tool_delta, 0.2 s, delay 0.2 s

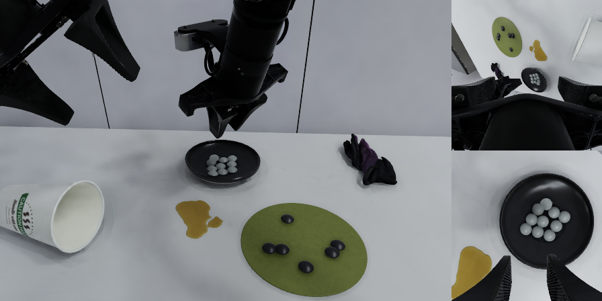R 1 227 449, -21 92 32, 78 -5 63, 27. L -136 134 340, 59 78 20, -81 55 21, 100. Camera 337, 1 52 86, 100 -1 0

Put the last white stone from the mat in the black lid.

R493497483500499500501 L500500500500500500500
